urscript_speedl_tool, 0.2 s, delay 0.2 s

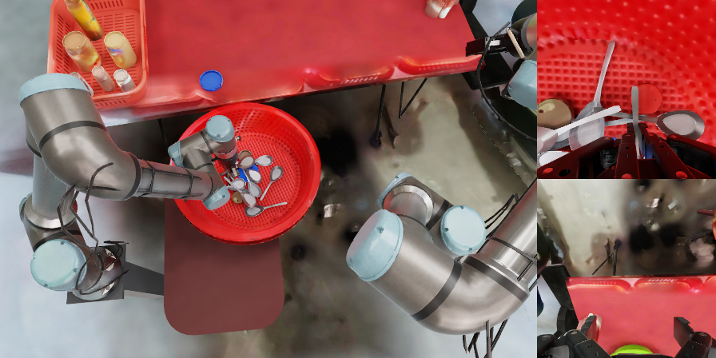R 496 694 567, -4 87 49, -99 1 -11, 87. L -142 1213 477, 0 100 0, -46 0 89, 8. Camera 1116, -1 94 34, 100 1 0

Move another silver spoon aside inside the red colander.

speedl(in_tool([0.000, 0.000, 0.000, 0.00, 0.00, 0.00]), a=5) # right
rq_move(1) # right
speedl(in_tool([-0.110, -0.175, -0.017, 0.00, 0.01, -0.24]), a=5) # left
rq_move(254) # left
